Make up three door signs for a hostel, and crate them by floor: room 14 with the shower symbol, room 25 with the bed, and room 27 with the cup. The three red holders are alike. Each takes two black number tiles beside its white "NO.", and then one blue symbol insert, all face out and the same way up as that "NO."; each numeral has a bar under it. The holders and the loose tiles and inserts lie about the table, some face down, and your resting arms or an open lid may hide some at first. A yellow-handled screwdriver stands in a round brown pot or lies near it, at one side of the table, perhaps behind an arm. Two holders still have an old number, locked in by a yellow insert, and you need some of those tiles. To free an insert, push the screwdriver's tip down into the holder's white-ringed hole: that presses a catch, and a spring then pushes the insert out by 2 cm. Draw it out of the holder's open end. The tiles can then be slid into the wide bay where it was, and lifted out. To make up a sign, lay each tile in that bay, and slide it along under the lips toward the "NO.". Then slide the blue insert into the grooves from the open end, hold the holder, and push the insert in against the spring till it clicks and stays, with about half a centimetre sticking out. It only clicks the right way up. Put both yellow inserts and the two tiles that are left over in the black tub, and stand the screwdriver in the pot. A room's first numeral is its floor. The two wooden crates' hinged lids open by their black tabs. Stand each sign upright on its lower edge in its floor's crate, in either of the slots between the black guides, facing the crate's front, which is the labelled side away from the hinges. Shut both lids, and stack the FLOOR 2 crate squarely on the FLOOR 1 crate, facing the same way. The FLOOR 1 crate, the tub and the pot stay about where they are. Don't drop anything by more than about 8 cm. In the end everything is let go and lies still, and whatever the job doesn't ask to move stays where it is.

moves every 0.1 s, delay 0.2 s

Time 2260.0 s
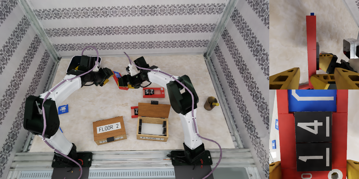C556 R476700386422563503560572535070 L460682390553569549566430528044

L495504496
L499508497
L501511499
L502513500
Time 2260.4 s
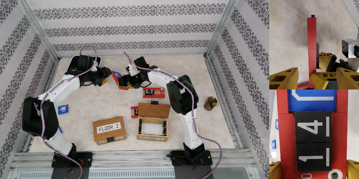C556 R476700386423563503560572535070 L459681390553569550566430528044

L503515502499501501500
L503515502
L503515502
L503515501
L502516501
L502516500497500502500
L501513499497500502500
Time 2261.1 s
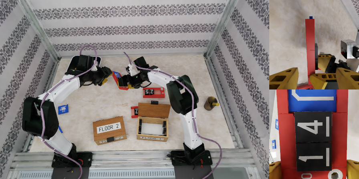C556 R476700386423563503560572535070 L460681390553568550566429527044

L500506499
L499502500
L498501500
L498501500
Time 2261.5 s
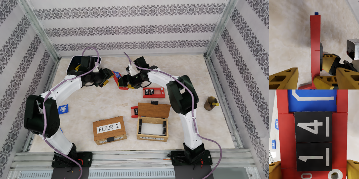C556 R476700386423563503560572535070 L460684390553570548566431528044

L498500500
hold
L504504504501500499500
L509507509
L512512511
L513514511
L511510510500499498500
L509505510501498497500
L506502508501498497500
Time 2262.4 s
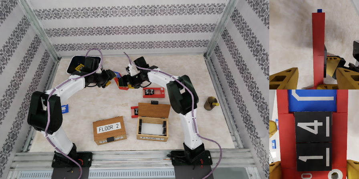C556 R476700386423563503560572535070 L464690392553571547568431527044

L505502507500498498500
L505503506
L506506506
L506505507
